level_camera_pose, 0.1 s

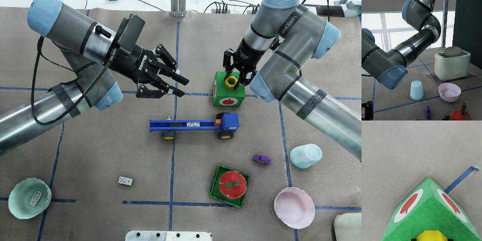R 184 701 403, -19 97 -17, 68 0 -74, 41. L 6 487 264, 86 42 -28, -30 0 -95, 29. Camera 807, 1 94 35, 100 -1 0
R546675351481597483568500426041 L501622316586542472470500405029

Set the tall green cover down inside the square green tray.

R546670351481597483568500426000
